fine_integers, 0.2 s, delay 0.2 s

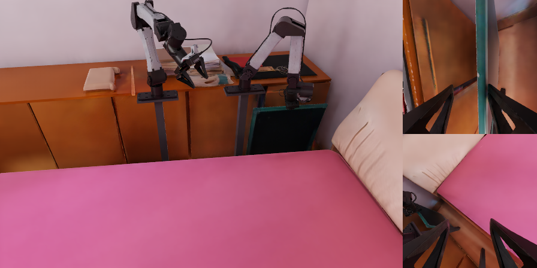R 292 -49 423, 50 55 -67, 57 -79 -23, 70. L 19 501 105, -54 34 -77, 81 -5 -58, 61. Camera 1296 -175 926, -79 10 -61, 14 99 -1
29181,-4887,42348,-24341,-6625,-9465,7032,1890,50135,10548,-18847,-16020,2638,6101

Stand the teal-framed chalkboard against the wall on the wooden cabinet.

29189,-4891,42362,-24337,-6607,-9476,7024,988,49900,11304,-18448,-15720,3285,6001
